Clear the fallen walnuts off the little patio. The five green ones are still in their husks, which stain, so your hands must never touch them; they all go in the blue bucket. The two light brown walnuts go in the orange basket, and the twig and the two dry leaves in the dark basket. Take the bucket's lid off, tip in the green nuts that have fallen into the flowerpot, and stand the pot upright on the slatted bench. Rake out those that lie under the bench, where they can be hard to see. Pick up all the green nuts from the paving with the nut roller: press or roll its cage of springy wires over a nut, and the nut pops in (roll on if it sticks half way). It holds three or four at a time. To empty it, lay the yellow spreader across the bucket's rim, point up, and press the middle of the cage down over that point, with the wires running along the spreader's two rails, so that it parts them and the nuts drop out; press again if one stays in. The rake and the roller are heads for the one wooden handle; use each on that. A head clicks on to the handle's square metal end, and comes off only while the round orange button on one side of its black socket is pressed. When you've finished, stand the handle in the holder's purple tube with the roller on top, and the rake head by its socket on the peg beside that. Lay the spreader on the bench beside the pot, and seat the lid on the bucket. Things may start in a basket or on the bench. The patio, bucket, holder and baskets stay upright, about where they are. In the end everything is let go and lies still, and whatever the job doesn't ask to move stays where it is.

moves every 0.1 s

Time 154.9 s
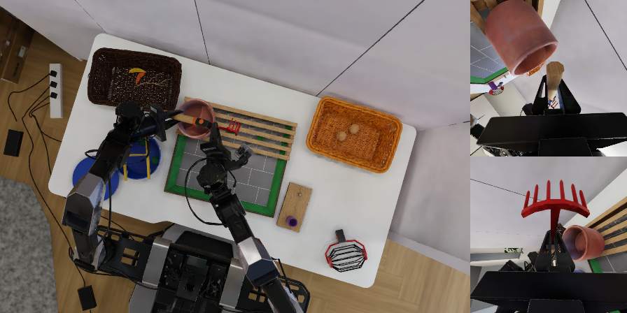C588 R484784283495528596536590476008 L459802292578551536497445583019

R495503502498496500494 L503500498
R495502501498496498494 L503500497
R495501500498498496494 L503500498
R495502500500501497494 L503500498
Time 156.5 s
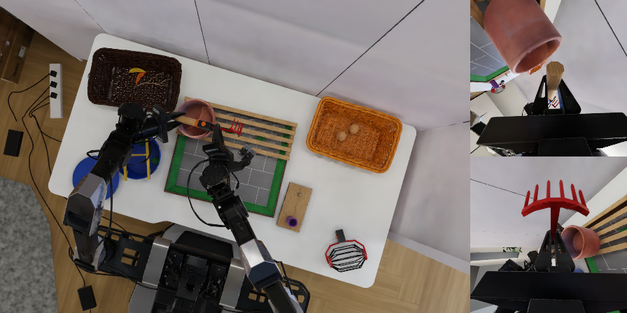C588 R486784282494530595538589474008 L461802291580550534499445583019

R505495499 L496500504
R504495500 L495500504
R504495500 L495500504
R504495500 L496501503
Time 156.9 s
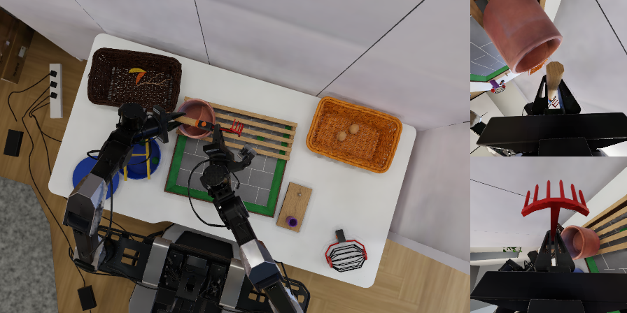C588 R486784282494530595538589475008 L461801291580550534499445583019

R504495500 L496500503
R503495500 L496501503
R503496500 L497501503
R503498500 L497501502
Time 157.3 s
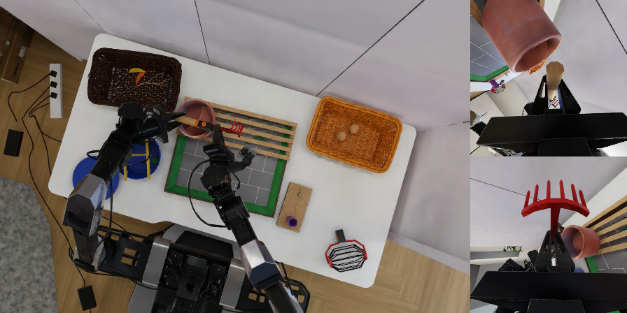C588 R486784282493530595538589475008 L461801291580550534499445583019

R503498500 L497501502
R503498501 L497501502
R502498501 L498501502
R502499501 L498501502
R502500500 L498501502
R502500500 L498501502
R502500500 L498500502
R502499500 L498500501
R502499500 L498500501
R502499500 L498501502
R502499500 L498501501
R502499501 L498500501
R502499501 L498500501
R502501500 L498500501
R502501500 L498500502
R505499499 L499501501
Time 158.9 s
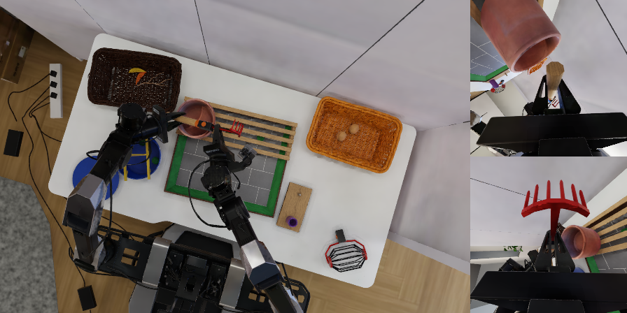C588 R486783282493529595538589475008 L461801291580549534499444583019

R508497499 L498501501
R507496499 L498501501
R507497500 L498501502
R506498501 L497502502
